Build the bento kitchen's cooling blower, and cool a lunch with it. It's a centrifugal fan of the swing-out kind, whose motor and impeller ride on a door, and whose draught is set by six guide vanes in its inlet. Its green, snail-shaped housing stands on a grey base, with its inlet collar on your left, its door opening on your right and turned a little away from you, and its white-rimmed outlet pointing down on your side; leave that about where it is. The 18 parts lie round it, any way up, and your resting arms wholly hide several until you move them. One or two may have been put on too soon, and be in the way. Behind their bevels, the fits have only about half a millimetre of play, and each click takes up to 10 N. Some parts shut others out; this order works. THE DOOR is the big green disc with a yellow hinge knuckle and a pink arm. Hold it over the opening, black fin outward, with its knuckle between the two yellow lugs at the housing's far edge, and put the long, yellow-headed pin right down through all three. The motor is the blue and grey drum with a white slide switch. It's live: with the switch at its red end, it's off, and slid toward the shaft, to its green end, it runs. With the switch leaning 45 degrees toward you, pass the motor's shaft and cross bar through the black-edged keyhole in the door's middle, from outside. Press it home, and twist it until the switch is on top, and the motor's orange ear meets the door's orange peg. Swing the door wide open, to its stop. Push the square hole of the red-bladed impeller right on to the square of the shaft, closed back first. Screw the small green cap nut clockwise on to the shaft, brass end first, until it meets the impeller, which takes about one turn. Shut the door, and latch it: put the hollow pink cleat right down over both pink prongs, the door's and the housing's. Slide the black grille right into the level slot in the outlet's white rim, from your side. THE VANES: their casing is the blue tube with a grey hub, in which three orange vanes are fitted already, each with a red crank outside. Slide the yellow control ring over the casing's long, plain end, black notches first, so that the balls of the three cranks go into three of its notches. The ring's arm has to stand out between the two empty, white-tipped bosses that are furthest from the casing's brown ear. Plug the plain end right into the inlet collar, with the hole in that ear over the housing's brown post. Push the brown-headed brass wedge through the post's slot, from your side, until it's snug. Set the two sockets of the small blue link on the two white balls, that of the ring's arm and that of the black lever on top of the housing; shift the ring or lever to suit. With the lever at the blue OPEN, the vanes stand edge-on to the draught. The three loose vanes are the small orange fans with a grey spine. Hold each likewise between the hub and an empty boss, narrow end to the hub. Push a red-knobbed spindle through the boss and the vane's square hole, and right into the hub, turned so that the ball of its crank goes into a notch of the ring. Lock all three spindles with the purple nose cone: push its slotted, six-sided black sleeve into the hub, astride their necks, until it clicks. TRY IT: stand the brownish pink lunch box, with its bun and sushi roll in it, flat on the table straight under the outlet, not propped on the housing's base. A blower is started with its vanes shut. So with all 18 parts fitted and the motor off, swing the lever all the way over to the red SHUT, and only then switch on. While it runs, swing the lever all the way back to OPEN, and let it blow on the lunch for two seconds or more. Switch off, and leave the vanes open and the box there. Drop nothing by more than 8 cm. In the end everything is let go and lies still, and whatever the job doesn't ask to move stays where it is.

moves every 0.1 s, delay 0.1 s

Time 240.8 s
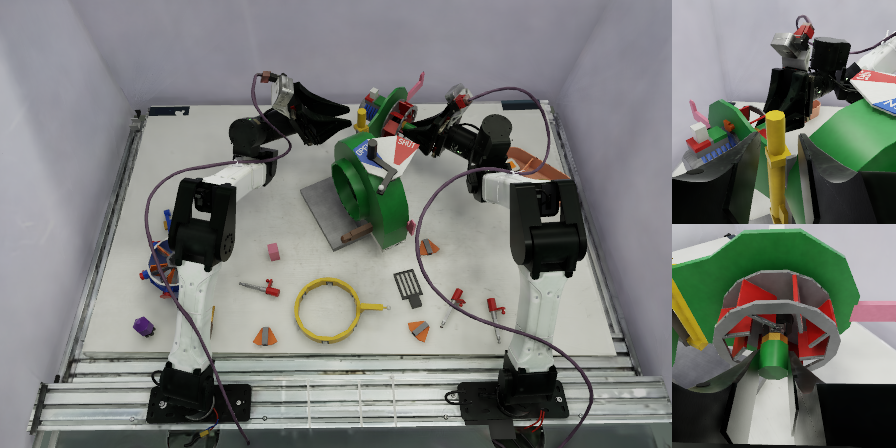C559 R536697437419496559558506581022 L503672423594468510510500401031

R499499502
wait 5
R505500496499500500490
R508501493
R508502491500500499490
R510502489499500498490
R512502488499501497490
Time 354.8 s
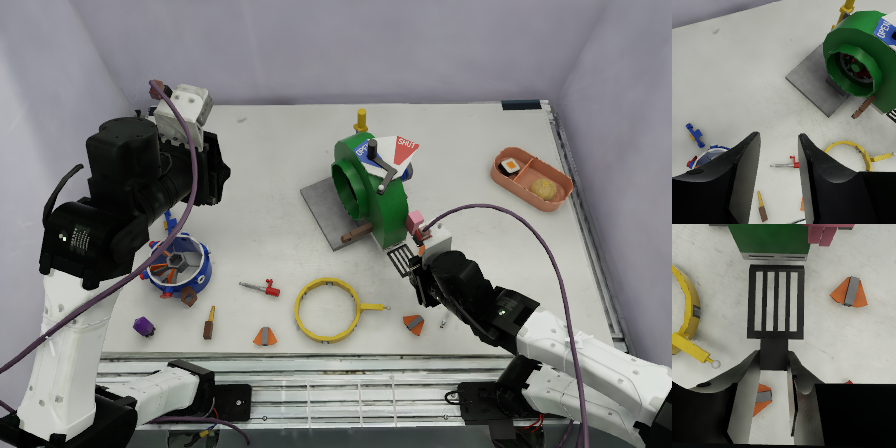C559 R535714353462558573589501545021 L452638366529544585595499468031

R500498500
hold
R499499501500501500490
R498498502
R499498502
R499499501
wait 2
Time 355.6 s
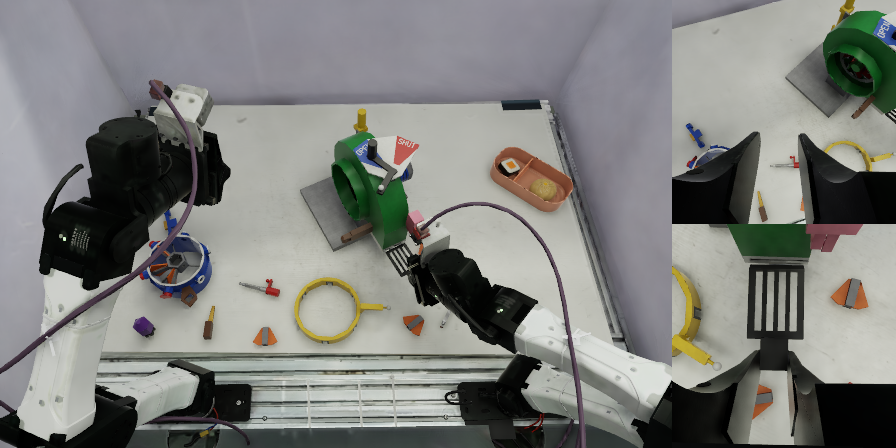C559 R535714354463558572589501545021 L452638366529544585595499468031

hold
hold
R501499501
R501498501
R501498501
R501498501
R501498501
R501498501
R501498501
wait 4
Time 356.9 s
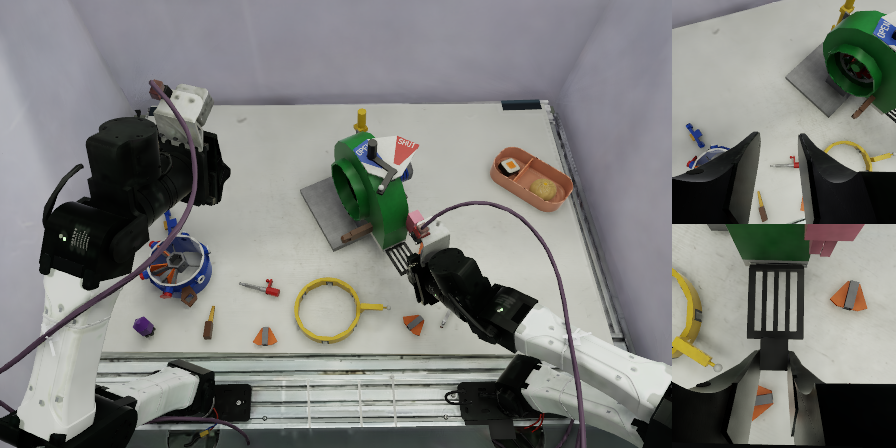C559 R535713354463558573589501545022 L452638366529544585595499468031

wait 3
R500501500
R499501502
R499501503
R498502504
R498502503
R498501502
R498500502
R498500502
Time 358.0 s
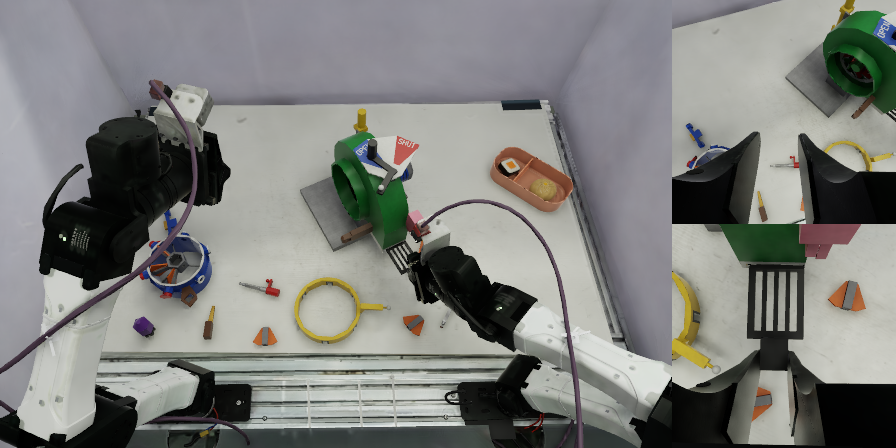C559 R535713355463558573590501544022 L452638366529544585595499468031

R498500502
R498500502
R498499502
R499499502
R499499502
R499497501
R500497500
R500496500
R499496500
R499496500
R499496500
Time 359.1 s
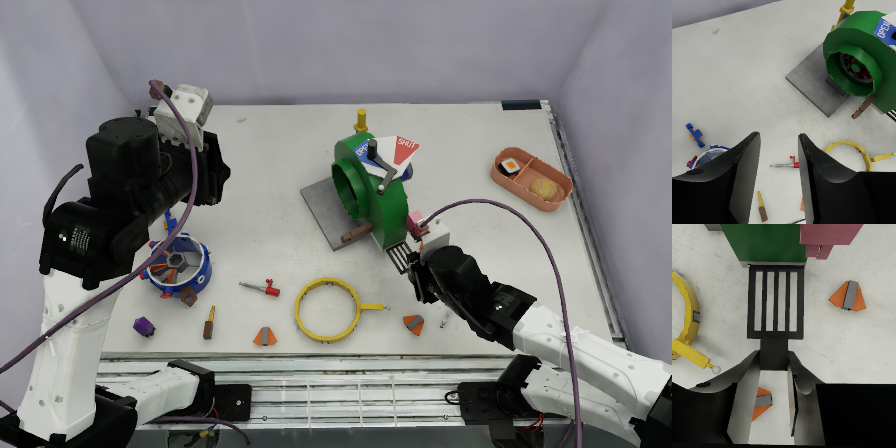C559 R535713355463558572590501545022 L452638366529544585595499468031

R500498499
R500498499
R500498499
R500498499
R500498499
R500498500
R500498500
hold
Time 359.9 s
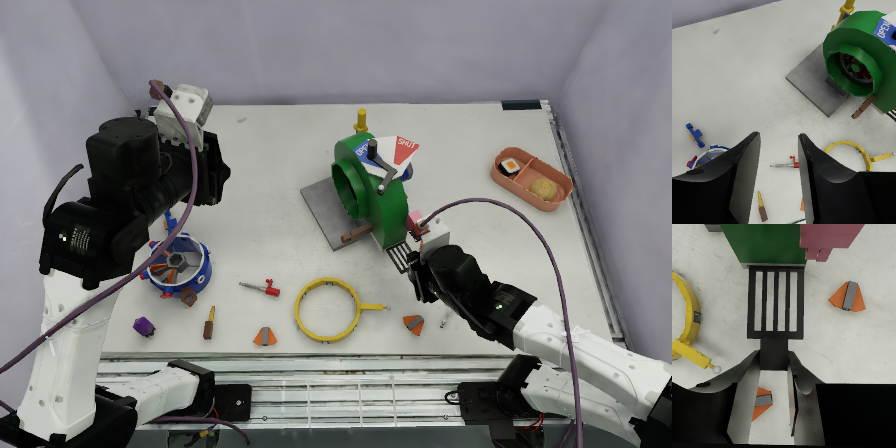C559 R535713355463558572590501545022 L452638366529544585595499468031

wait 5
R498499501
R498499502
R498499502
R497500503
R497500503
R497500504
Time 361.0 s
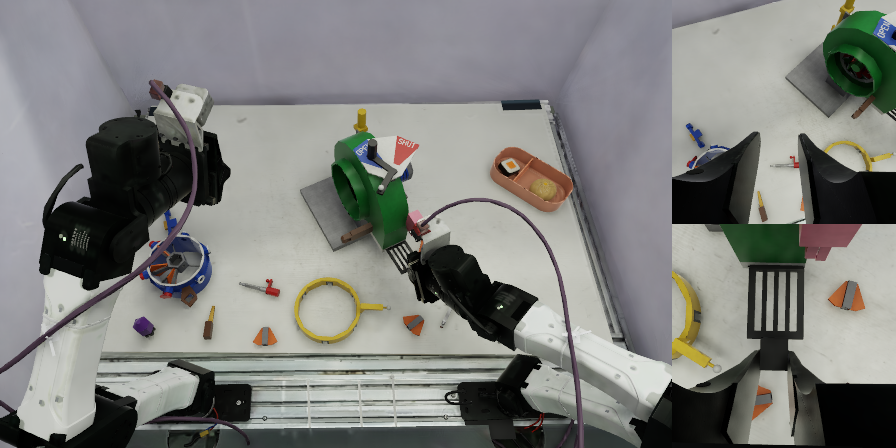C559 R535712355463559572590501545022 L452638366529544585595499468031

R497500503
R497500503
R497500503
R497500503
R498499503
R499499502
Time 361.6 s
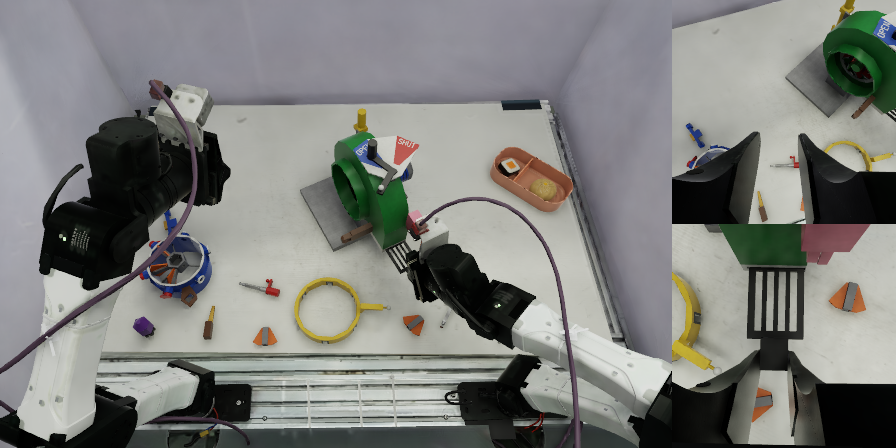C559 R534713355463559572590501544022 L452638366529544585595499468031

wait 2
R498499503
R496499506502500501490
R495500507
R495500508
R495500508
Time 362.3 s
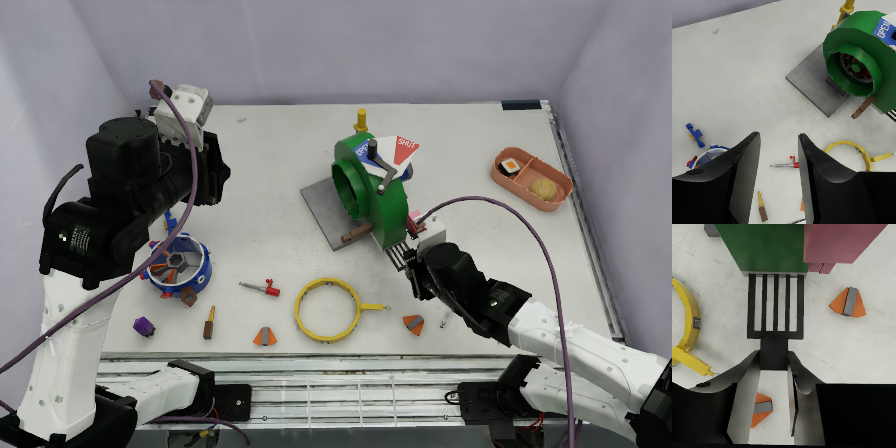C559 R533713357464558573590500544022 L452638366529544585595499468031

R495499508
R495499508
R496499506
R496499506
R496499507
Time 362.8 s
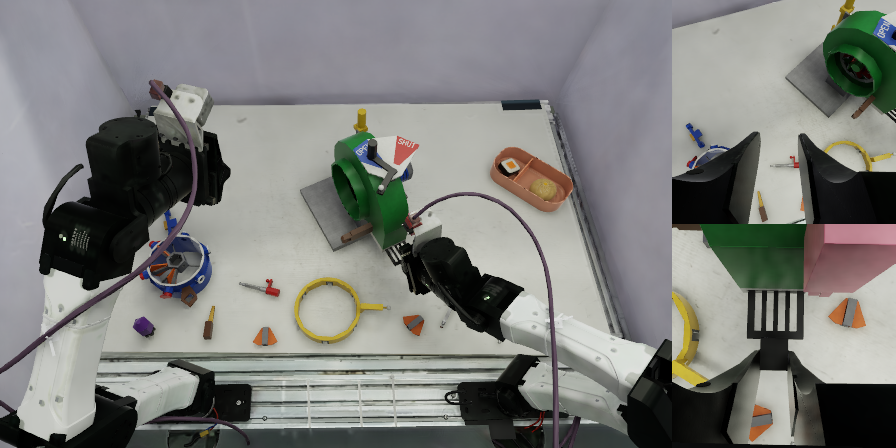C559 R532713360464557574590500544022 L452638366529544585595499468031

R495499508
R496499507
R496499506
R497500506
R496500508
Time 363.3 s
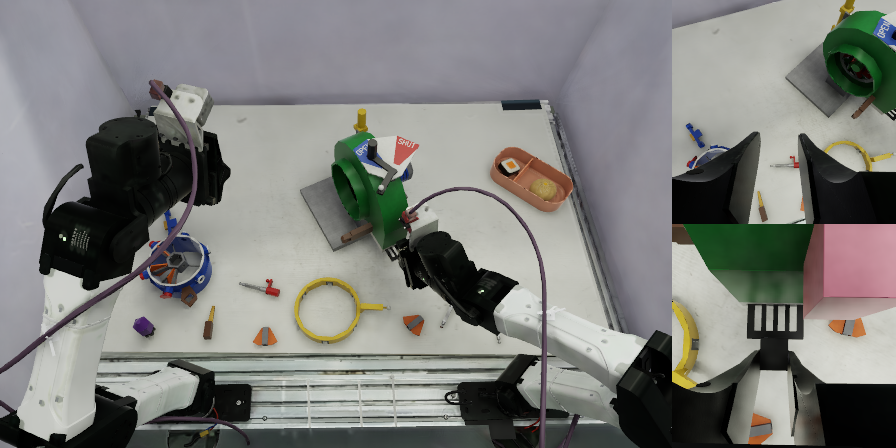C559 R530713362464557574590500544022 L452638366529544585595499468031

R497500506
R498500503
hold
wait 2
R500500500499500500514
R500500499499500500514
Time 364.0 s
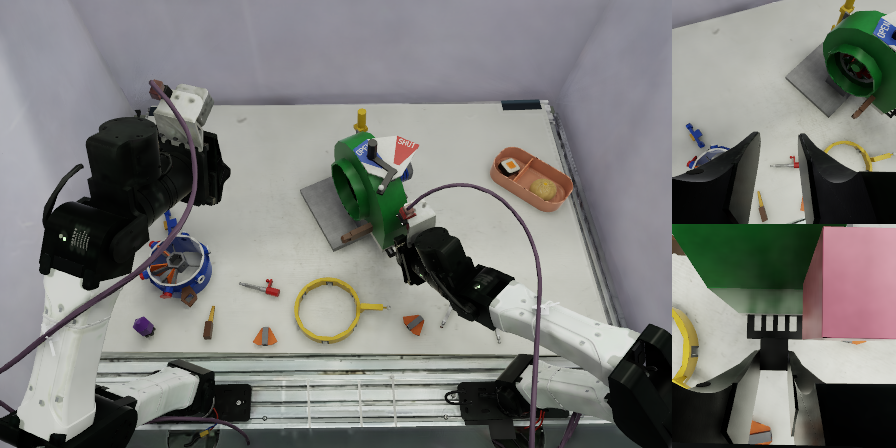C559 R530713364463557574590500544022 L452638366529544585595499468031

R500500499499500500513
R502505497
R504509495496500498500
R504509495496500498500
R503509494496500498500
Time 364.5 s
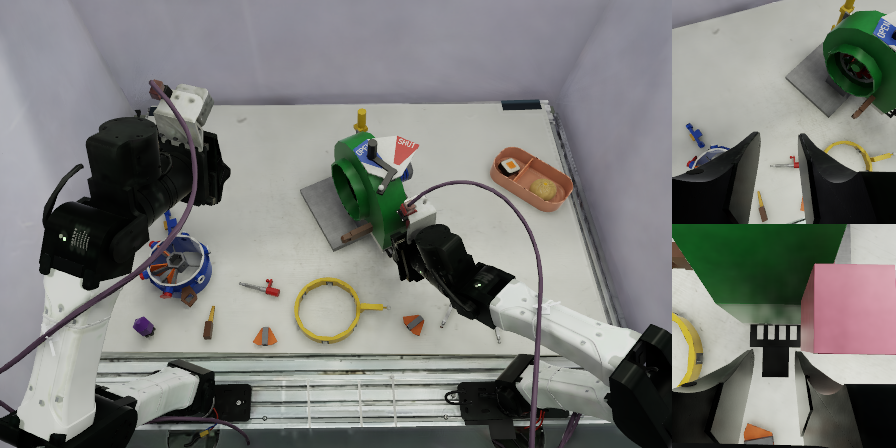C559 R529711366463554575590501544034 L452638366529544585595499468031

R504510494496500497500
R505510494496500497500
R507503490498501498500
R509496486500501498500
R509491482506501502483
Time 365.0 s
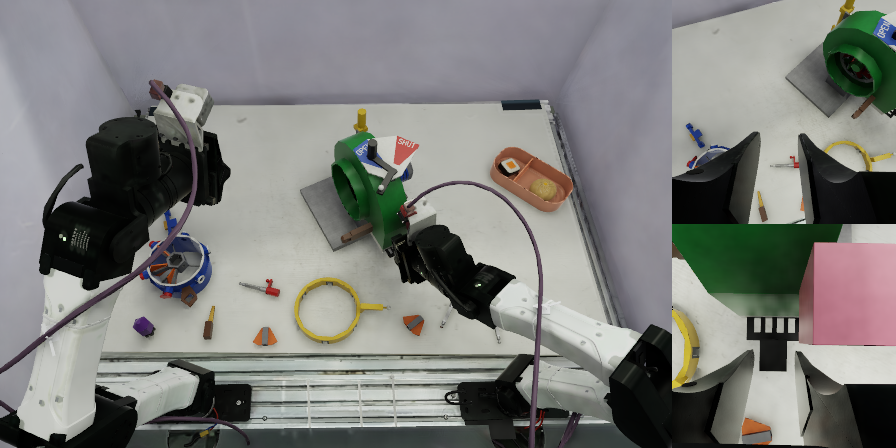C559 R530712364464557574590501544034 L452638366529544585595499468031

R509489481512501506483
R507503483514501507470
R505513490515502508482
R499513503510502505491
R495507512506501503500
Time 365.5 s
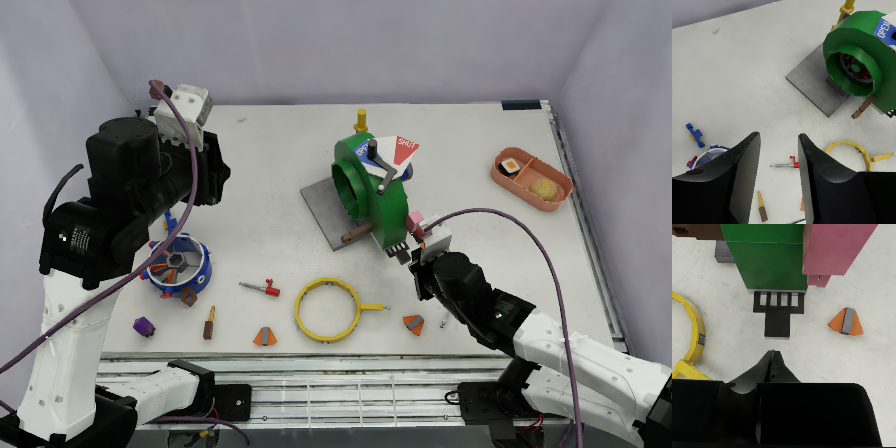C559 R533712358459545579589501545000 L452638366529544585595499468031

R491497519505501503500
R492497519504501502500
R492492515504500503500
R491486513505500504500
R490482513506500505500
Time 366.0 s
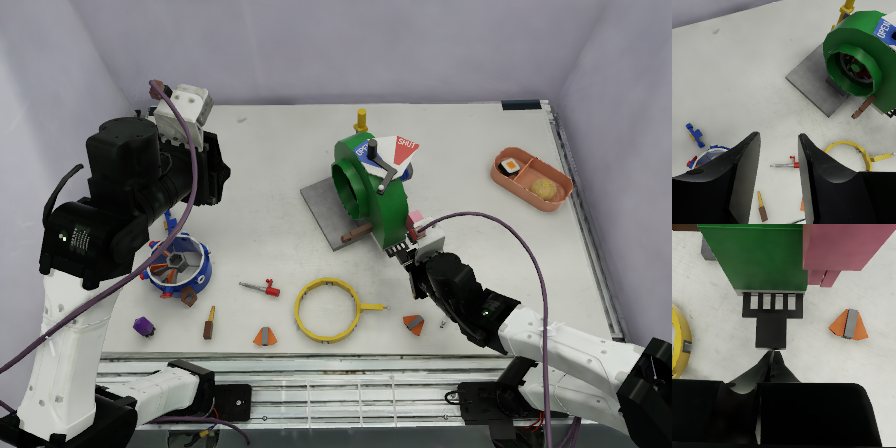C559 R532716361461546580590500544000 L452638366529544585595499468031

R490483513506500504500
R492484513506500504500
R492482514506500504500
R493483512505500504500
R494485509505500504500
